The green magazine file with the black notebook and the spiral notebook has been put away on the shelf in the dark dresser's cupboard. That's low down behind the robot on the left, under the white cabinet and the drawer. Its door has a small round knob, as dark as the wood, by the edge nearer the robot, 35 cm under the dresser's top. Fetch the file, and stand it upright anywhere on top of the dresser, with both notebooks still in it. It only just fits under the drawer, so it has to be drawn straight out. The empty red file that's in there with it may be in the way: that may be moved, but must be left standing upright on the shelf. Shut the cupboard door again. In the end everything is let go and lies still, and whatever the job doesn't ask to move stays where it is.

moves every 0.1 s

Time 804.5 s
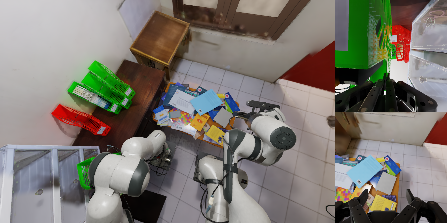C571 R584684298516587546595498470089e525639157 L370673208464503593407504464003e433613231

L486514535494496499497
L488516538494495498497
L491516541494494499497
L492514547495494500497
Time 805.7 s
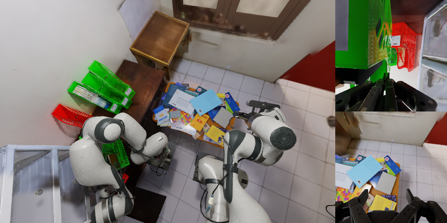C571 R584684298516587546595498470089e525639157 L362678242461507592408506461003e404621273

L497501539497504502497
L497501540498505501497
L496500541498506501497
L495498546499507500497
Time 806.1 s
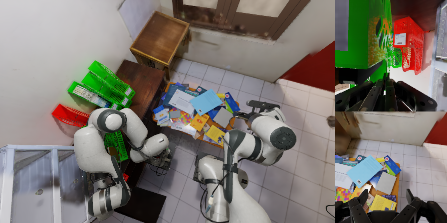C571 R584684298516587546595498470089e525639157 L360678254467507594406504467003e404625284

L496498537499506500497
L496499539499506500497e516511532
L495500540499507500497
L494499544500508500497
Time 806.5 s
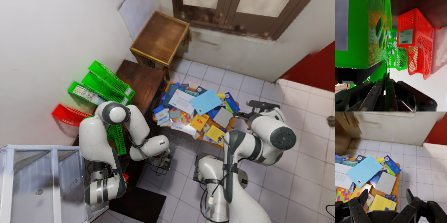C571 R584684298516587546595498470089e525639157 L357678266474508596403503474003e407629293

L497499535500506499497
L496504532500506499497
L495508528500504499497
L494509526501504499497
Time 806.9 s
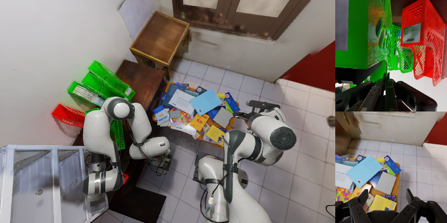C571 R584684298516587546595498470089e525639157 L356678276481508598402503481003e411632300

L496508521501503499497
L497511516
L498512510
L498513506
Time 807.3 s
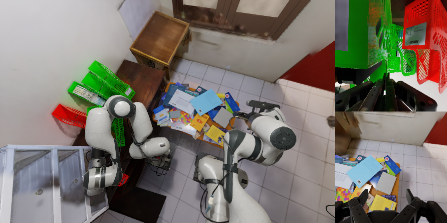C571 R584684298516587546595498470089e525639157 L355681281484508598401504484003e412634303

L498513504500500500497e506494496
L498512503e506492495
L497513502
L497513501
